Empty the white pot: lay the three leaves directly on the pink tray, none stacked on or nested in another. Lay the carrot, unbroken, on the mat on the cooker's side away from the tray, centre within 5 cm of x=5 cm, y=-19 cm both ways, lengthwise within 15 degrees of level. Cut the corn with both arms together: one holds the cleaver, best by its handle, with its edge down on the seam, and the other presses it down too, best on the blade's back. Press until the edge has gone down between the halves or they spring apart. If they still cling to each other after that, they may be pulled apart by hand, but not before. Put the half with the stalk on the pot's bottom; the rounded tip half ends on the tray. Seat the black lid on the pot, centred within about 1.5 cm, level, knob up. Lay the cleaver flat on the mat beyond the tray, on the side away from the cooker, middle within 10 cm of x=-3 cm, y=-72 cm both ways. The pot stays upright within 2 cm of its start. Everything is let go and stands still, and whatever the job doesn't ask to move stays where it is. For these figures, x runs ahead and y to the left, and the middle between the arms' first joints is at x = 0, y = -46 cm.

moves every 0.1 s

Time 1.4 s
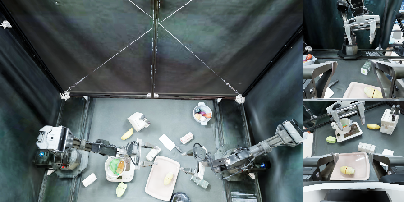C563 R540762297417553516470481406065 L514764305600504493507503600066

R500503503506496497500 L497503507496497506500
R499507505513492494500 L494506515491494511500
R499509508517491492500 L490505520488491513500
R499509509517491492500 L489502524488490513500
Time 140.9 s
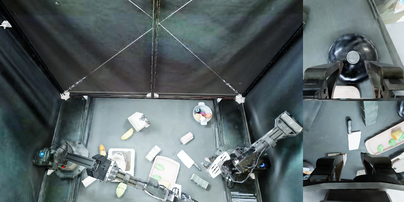C563 R574783301457588521573519566030 L543810251543589483535501594042

R499500497 L509490498499499497500
R499500498 L509490498498500496500
L507490498498500497500
R499500498 L506490498499500497500
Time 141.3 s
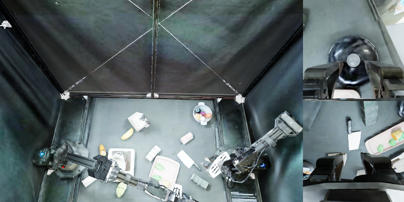C563 R574783301457588522573519566030 L544811251544588483535501594042

R499500498 L505490500
R499500498 L504490500
R499500498 L504489499
L503490499
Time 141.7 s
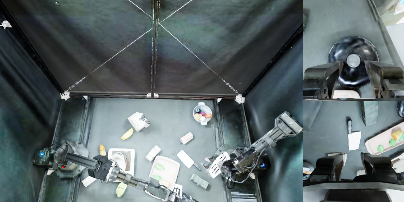C563 R574783301457588522573519566030 L544811251544588483535501594042

R499499498 L504488498
R499499498 L504489499
L504488499
L504488499
R499499498 L504488498
L503490499
L503490499
L504488499
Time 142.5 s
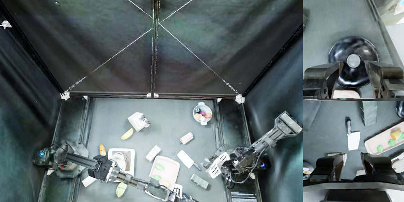C563 R574783301457588521573519566030 L544811251544588483535501594042

L503490498
L504490499
L503490500
L503490499
L504489498
L504490499
L503489498
L504488499
L503489499
L503489499
L503490498
L503489499499499498492
L504488499499500498492
L503490498499500498484
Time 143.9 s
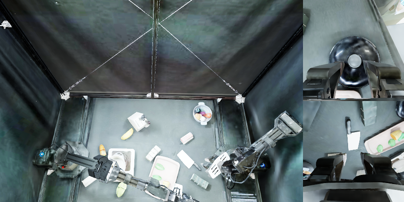C563 R574783301457588521573519566030 L544811251544588483535501594035

L502489497498500498484
L502490498498499498484
L502490499499499498484
L503489499499500498492
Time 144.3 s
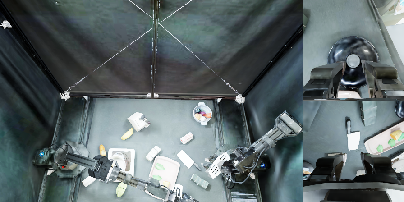C563 R574783301457588521573519566030 L544811251544588483535501594030

L503490498499500498492
L502490498499500498492
L503489499
L502490498
L502489498
L502489498
L502490498
L502490499
L503489499
L502489498
L502489498
L502490499
L502490499
L503489498
L502490499
L502490499
L502490498
L502490498
L502489498
L502490498
L502490498
L501491498
L502490498
L502490499
L502491499
L502491498
L505486498
L507480496
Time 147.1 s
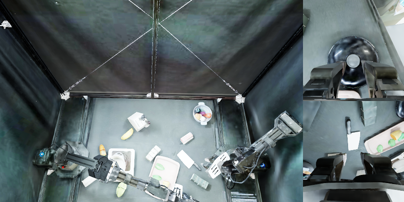C563 R574783301458588521573519566030 L545810251544588483535501594030

L502470499
L496461501
L485458508499498498490
L475457514499498497490
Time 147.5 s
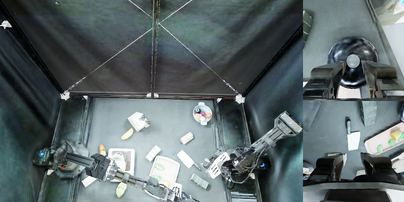C563 R574783301458588521573519566030 L541804253542589484534501594030

L471462516498498497490
L469466517498498497490
L469468519499497497490
L469469519499497497490
